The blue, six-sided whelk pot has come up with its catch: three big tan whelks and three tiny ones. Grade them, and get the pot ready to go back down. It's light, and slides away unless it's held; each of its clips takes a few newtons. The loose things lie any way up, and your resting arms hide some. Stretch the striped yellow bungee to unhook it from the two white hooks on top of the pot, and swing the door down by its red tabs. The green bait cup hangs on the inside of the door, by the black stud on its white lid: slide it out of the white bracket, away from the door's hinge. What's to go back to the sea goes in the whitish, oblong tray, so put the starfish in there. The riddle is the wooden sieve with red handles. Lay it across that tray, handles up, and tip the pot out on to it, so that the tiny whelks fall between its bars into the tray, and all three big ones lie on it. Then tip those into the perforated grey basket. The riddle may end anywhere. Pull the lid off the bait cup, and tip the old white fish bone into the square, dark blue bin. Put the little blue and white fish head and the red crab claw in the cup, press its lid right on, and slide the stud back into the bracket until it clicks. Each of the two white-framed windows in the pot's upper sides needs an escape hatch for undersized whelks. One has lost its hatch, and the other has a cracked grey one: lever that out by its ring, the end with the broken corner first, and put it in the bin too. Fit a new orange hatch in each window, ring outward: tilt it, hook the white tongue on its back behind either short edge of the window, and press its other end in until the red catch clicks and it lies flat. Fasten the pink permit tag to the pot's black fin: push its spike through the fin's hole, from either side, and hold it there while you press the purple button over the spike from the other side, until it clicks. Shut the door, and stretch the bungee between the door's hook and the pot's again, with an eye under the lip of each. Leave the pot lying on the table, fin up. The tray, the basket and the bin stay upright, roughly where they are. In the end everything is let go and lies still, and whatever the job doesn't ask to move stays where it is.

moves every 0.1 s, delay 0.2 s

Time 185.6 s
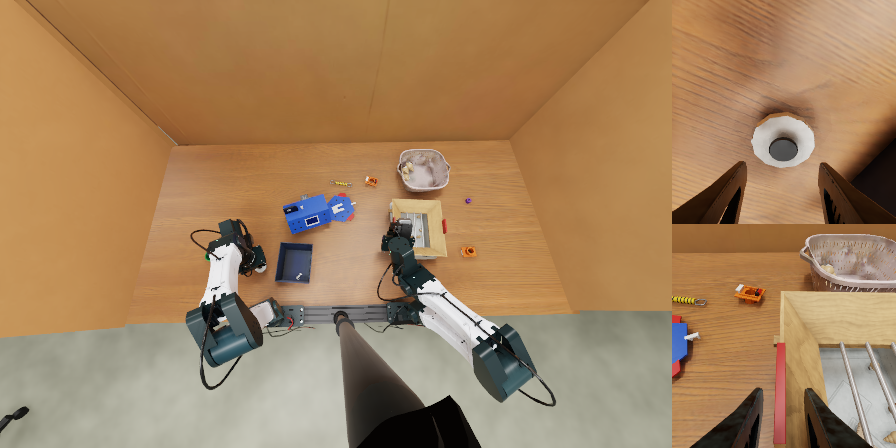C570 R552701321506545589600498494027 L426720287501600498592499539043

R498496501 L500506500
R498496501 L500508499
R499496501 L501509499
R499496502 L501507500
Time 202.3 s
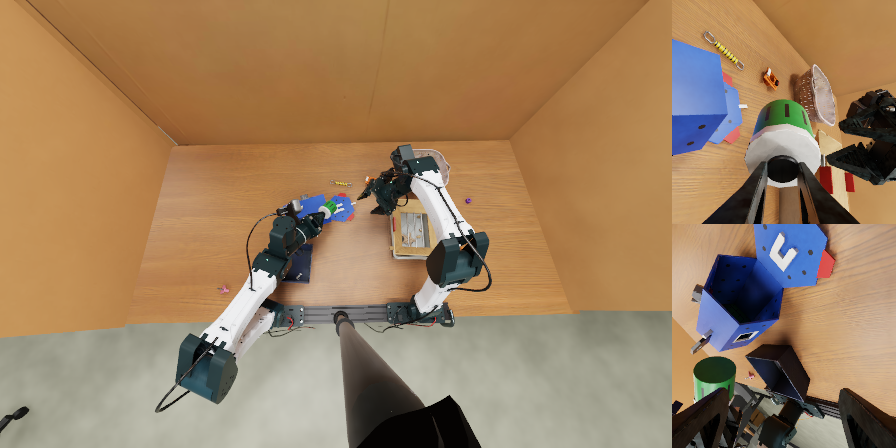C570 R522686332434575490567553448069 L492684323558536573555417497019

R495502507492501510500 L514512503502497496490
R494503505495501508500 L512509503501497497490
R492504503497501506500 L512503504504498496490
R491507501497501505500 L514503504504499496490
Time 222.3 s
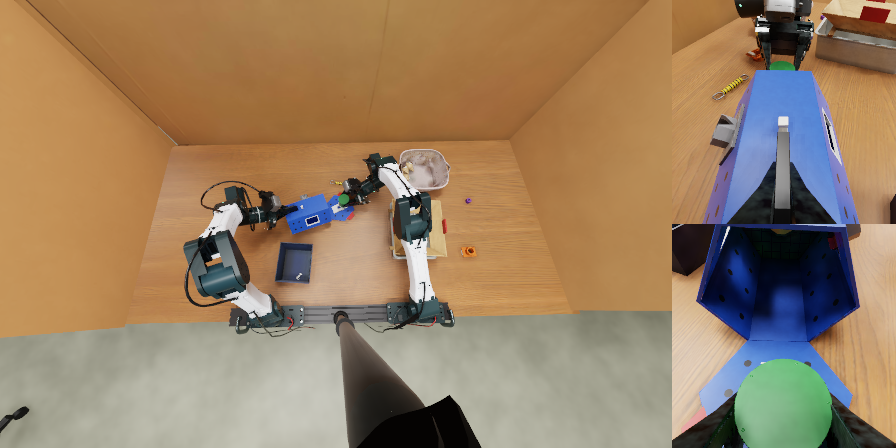C570 R504718351419552473467497594043 L460698334588536531534498406006

R492508489496500499490
R490508488496499498490
R490508488496499498490
R491508488496500498490
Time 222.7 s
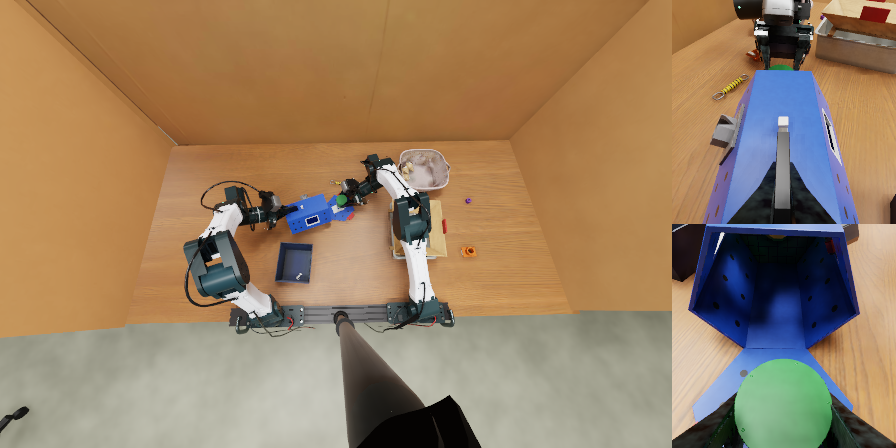C570 R502718351418550473467497595043 L460698334588537531534498406006

R494508489496500498490
R497508490496500498490
R499508491497500498490
R500508492497500498490
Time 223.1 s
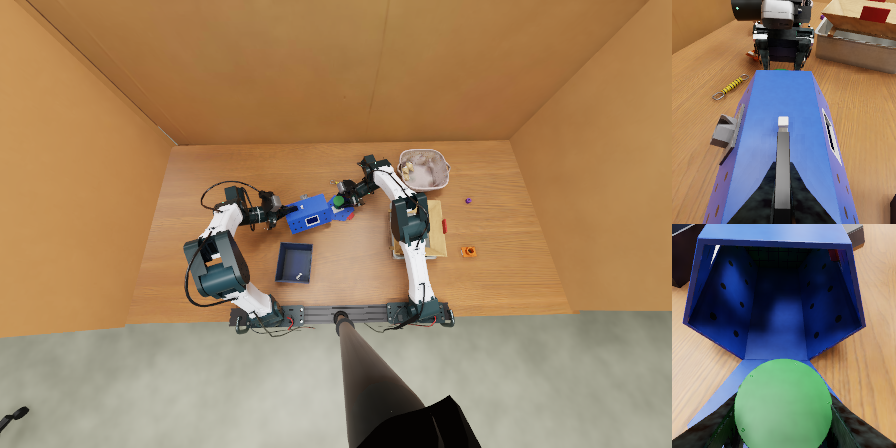C570 R500719350418550473467498595043 L460698334588537531534499406006

R500508492497499498490
R500508492497499498490
R500508493
R500508494
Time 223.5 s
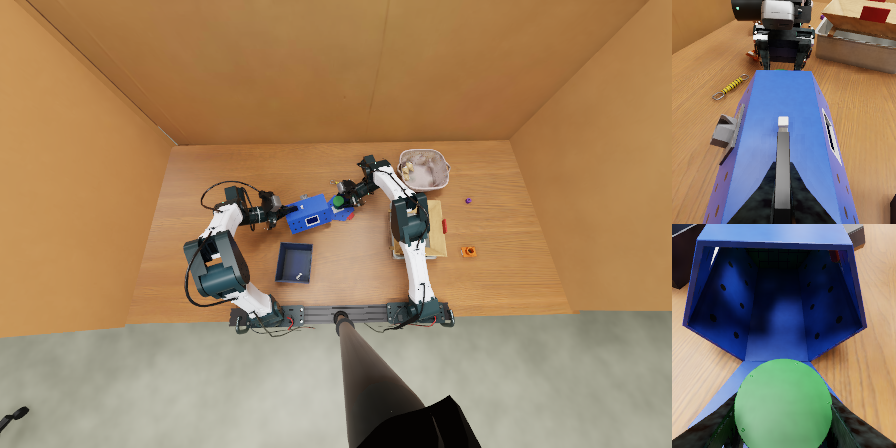C570 R499719349418550473468498595043 L460698334588537531534499406006

R501507496
R501507497
R501507498
R501507498
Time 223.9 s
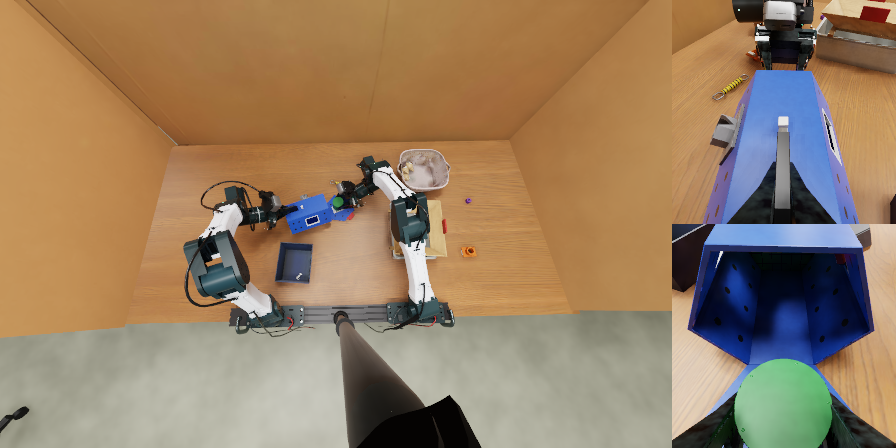C570 R499719349418550472467499595043 L460698334588537531534499406006

R502507498
R501507499
R501507499
R501506499
R501506499
R501506499
R501506499
R501506499
R501506499
R501505499
R501505499
R501505499
R501505499
R505504501
R508502502
R512502503500500498490
R516502507
R519502511503501498490
R519502513503501498490
R519502514503502499490
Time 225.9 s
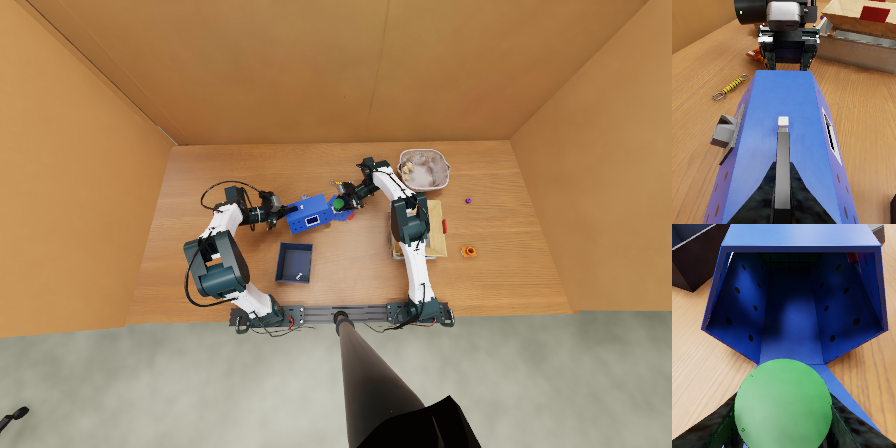C570 R500719346419550469465502594043 L460698334588537531534499406006

R521502515503502499490
R523502516503503499490
R524502517503503499490
R523503518504503499490
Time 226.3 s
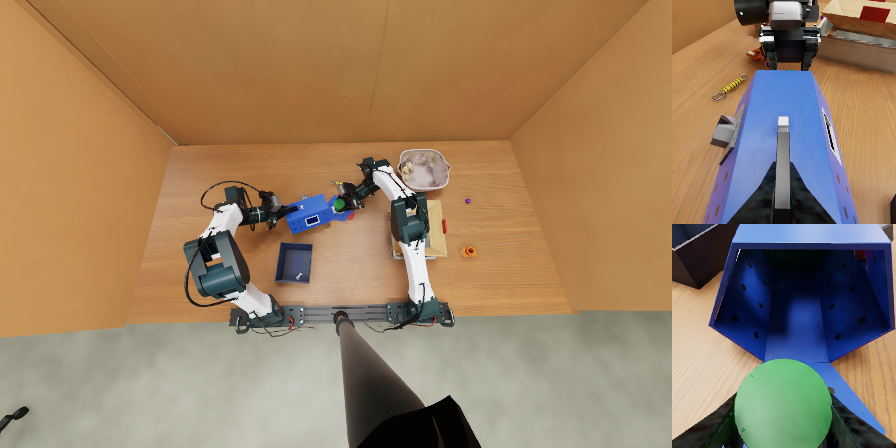C570 R501719346420551468464503593043 L460698334588537531534499406006

R523504518504503499490
R522505518504503499490
R521504517504504499490
R520505517504504499490
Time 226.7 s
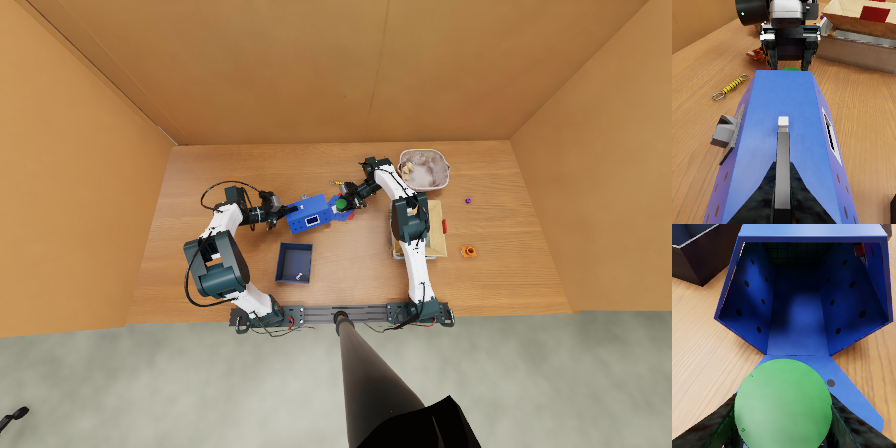C570 R503718347420551467463503593043 L460698334588537531534499406006

R520505516503504498490
R520504515503504498490
R520504516503504499490
R518504514503503498490
R513505511503502498490
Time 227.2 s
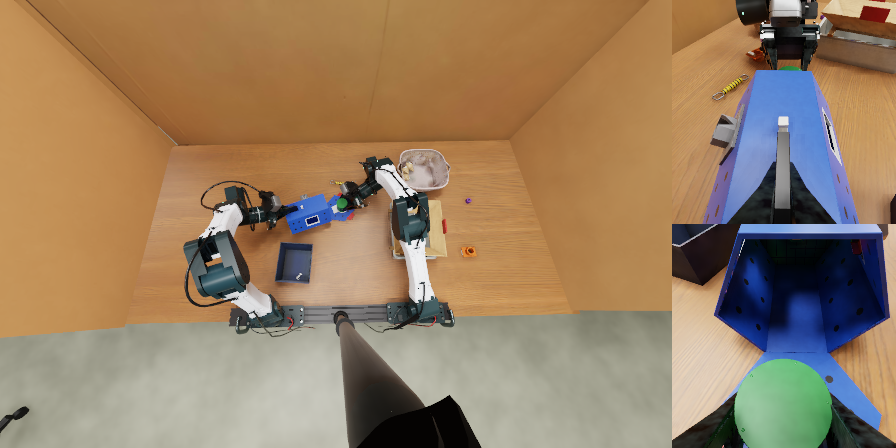C570 R505718348420551469465502594043 L460698334588537531534499406006

R510505510503501499490
R509505507502501498490
R508505505
R506505504
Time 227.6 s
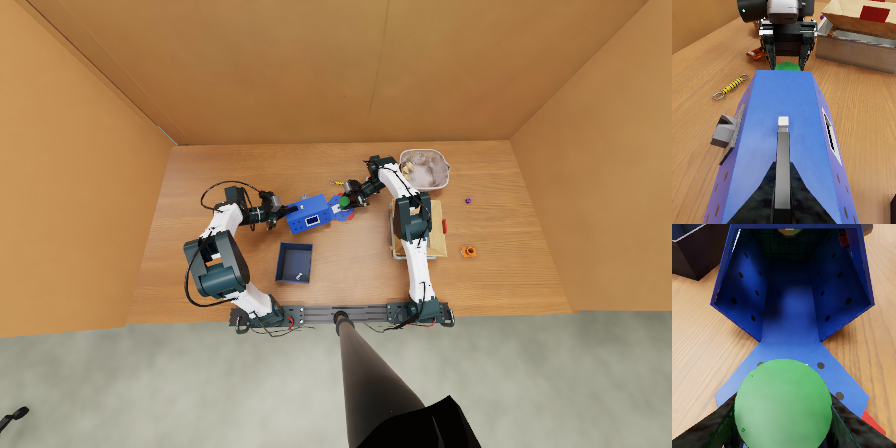C570 R506718350419551470466502594043 L460698334588537531534499406006

R506505504
R505505503
R505505503
R505505502
R505505502
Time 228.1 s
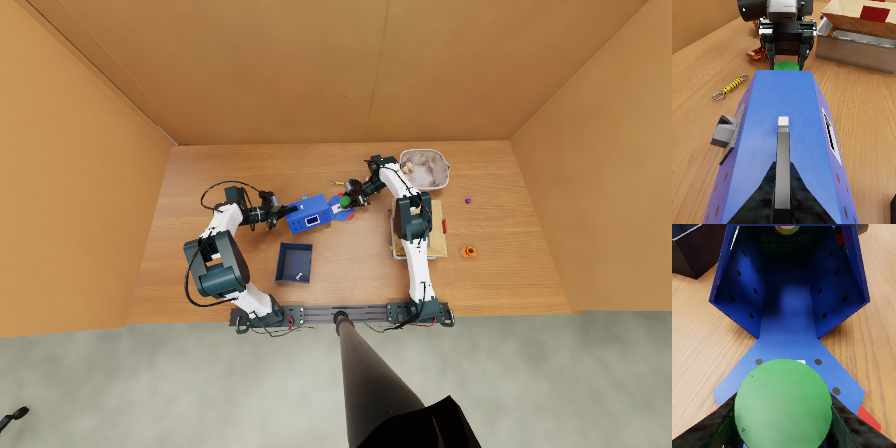C570 R506718350419551471467501594043 L460698334588537531534499406006

R504505502
R505505502
R505505502
R505505502
R505505502
R504505502
R505505502
R505502502
R505499502
R507499503
R509500504
R503496504
R502497503
R501499502
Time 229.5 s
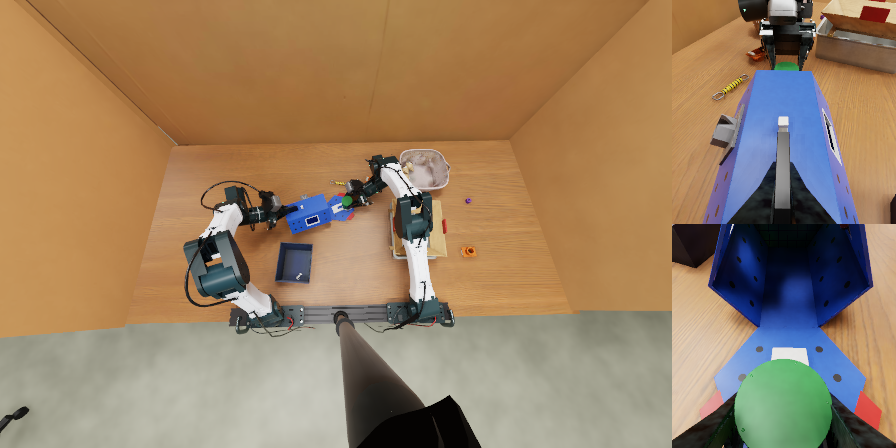C570 R509720351421554471466501594043 L460698334588537531534499406006

R500501502
R501501502
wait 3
R499501502
R497501502
R496501503
R494501503
R493501502
R492502500
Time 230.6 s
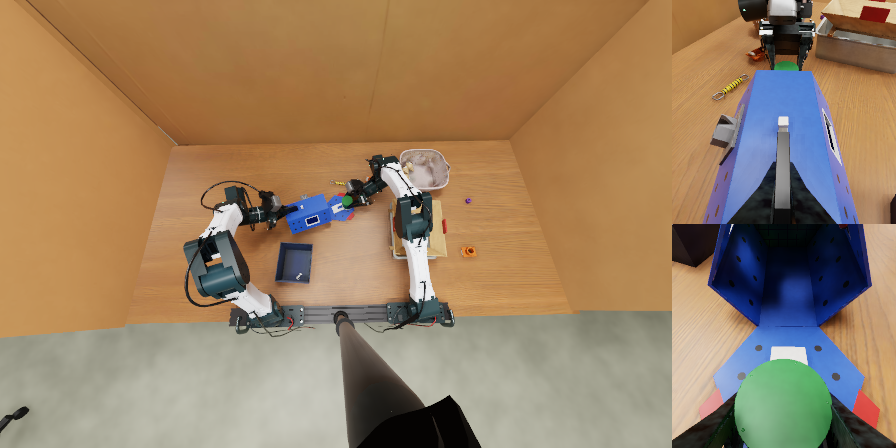C570 R509720351421554471466501594043 L460698334588537531534499406006

R490502499
R489502498
R489502497
R490502496
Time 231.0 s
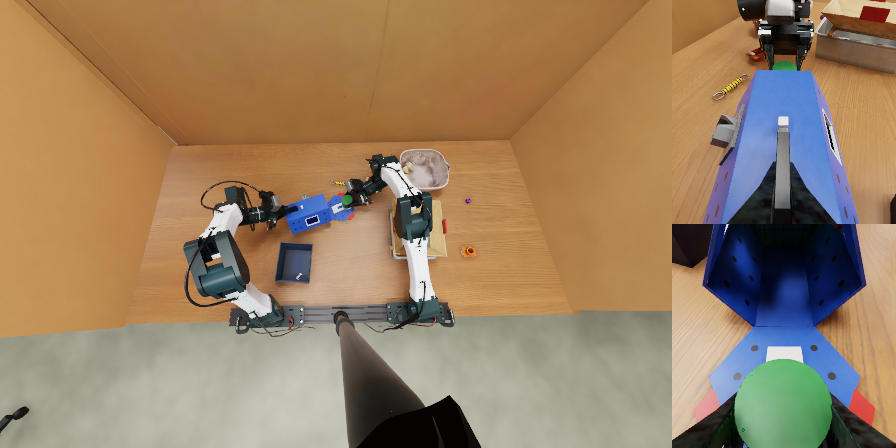C570 R508720352420553472468501595043 L460698334588537531534499406006

R492502496
R492502496
R492502496
R492502496
R492502496
R491502496
R491502495
R492502496
R492502496
R492502495
R492502495
R494502496499499502490
R496501496499499503490
R497500496499499504490
R498499496498500505490
R498499496498500504490
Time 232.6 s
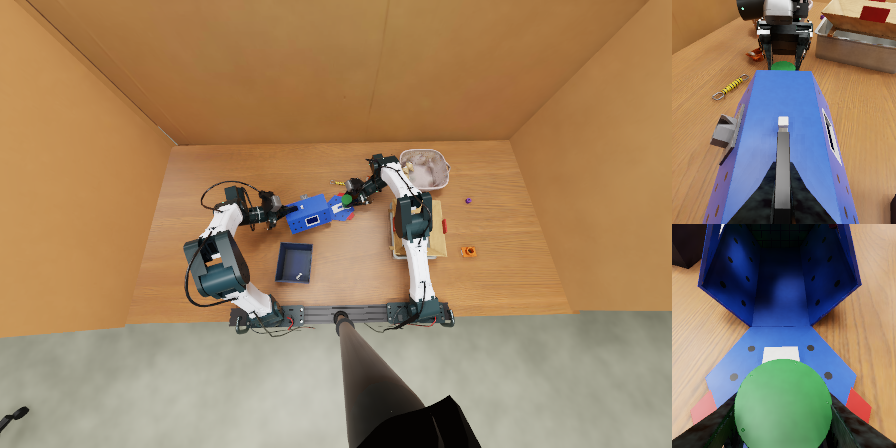C570 R508720352420553473468501595043 L460698334588537531534499406006

R498499497498500504490
R496499496498500504490
R494500496498500504490
R492500495498500503490
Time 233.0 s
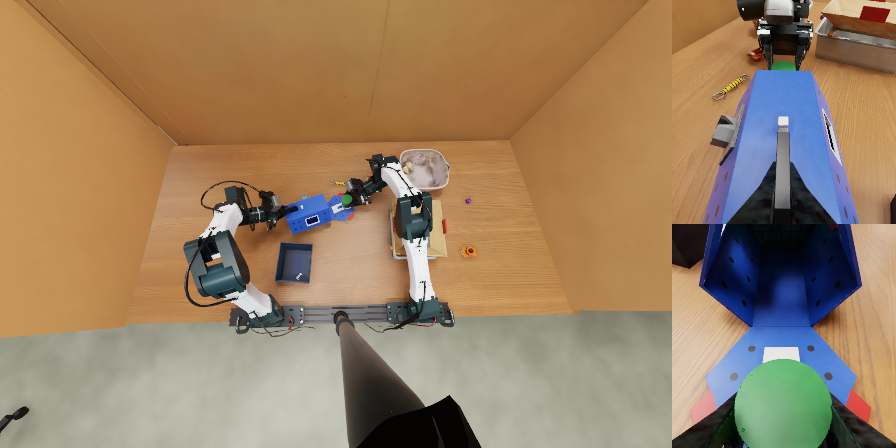C570 R508720352420553472468500595043 L460698334588537531534499406006

R491501494498500503490
R489501493498500503490
R488501492498499502490
R489501493
R490501493
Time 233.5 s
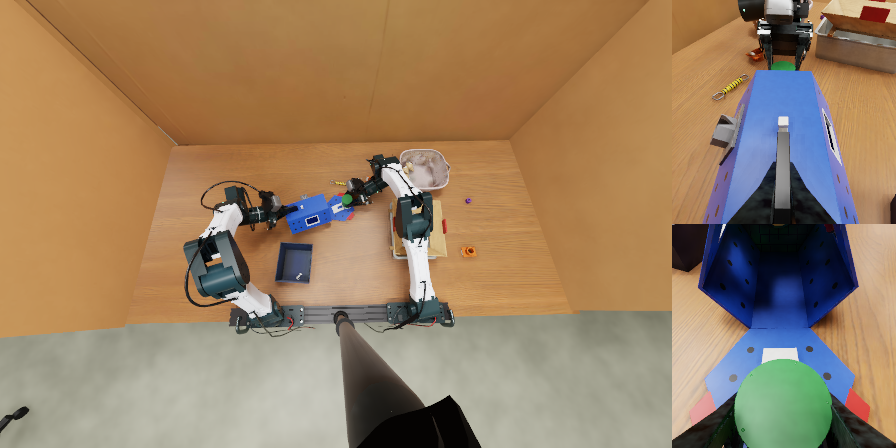C570 R508720352418551473469500595043 L460698334588537531534499406006

R490501493
R490501493
R490501493
R490502493
R490501493
R490501493
R490502493
R490502493
R490501493
R490501493
R490502493
R487501492
R484501491
R481501489
R479502487
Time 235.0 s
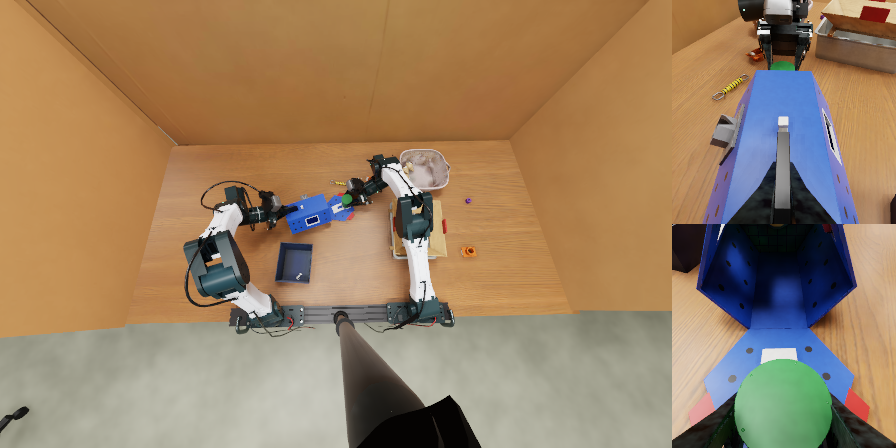C570 R508720353418551474470500596043 L460698334588537531534499406006

R478502486498497501490
R476502484498497501490
R477502484497497501490
R476502482497497500490
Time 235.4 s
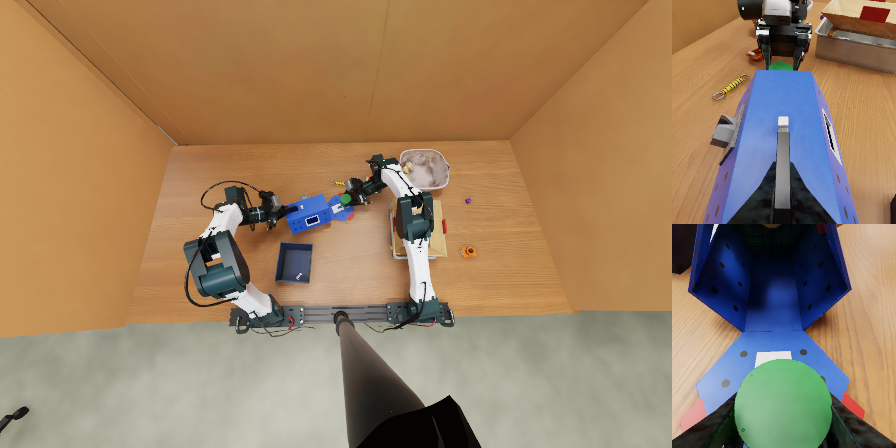C570 R507720353417550476471498596043 L460698334588537531534499406006

R476503481496496500490
R476503481496496500490
R477503481496495500490
R477503481497495500490
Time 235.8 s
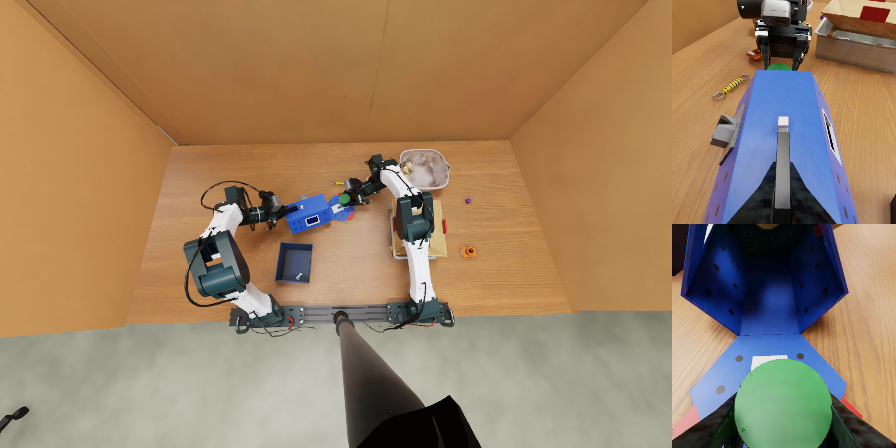C570 R506720353417551477473499596043 L460698334588537531534499406006

R477503481497495500490
R477503481497495500490
R477503481497494501490
R478503481497494501490
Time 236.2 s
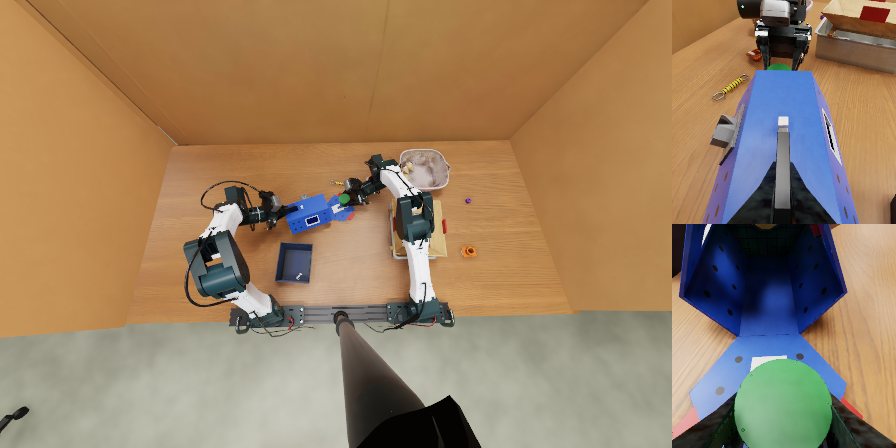C570 R506720353417551477473499596043 L460698334588537531534499406006

R478503481497494501490
R478502481498494501490
R478502481498494501490
R478503481497494501490
R478503481497494501490
R478502481498494501490
R478502481498494501490
R478503481497494501490
R478502481497494501490
R500500500500500500490
hold
R498500499
R496500497
R497499497
R498497496
R499498495
R499498493
R499498491
R500499490
R500499490
R499499490
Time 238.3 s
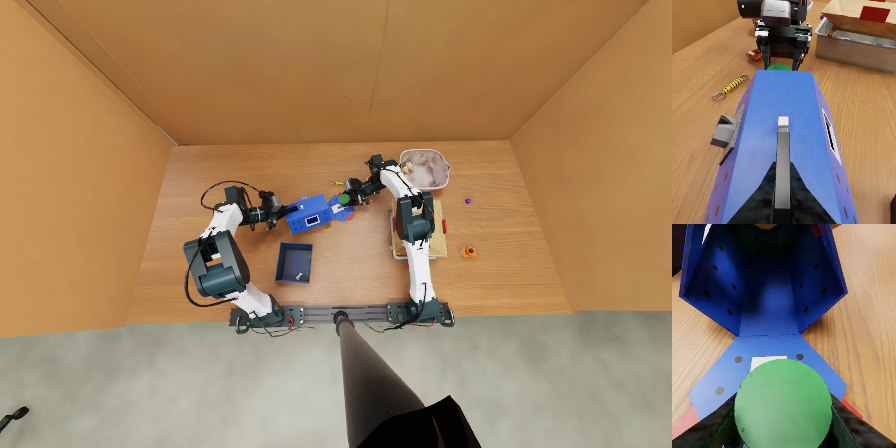C570 R506720353417551478473497596043 L460698334588537531534499406006

R499499491
R499499491
R499499491
R499499491
